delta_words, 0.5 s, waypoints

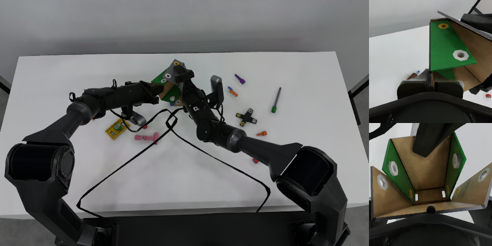R -22 714 429, -38 32 87, -16 -95 28, 99. L -95 733 417, 70 53 48, 70 -38 -60, 3. Camera 954, -2 93 38, 100 2 0

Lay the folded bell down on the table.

R left 16 down 4 near 12 tipnear 1 ccw 4 tipright 3 close 1 L right 5 up 1 near 5 cw 2 close 3
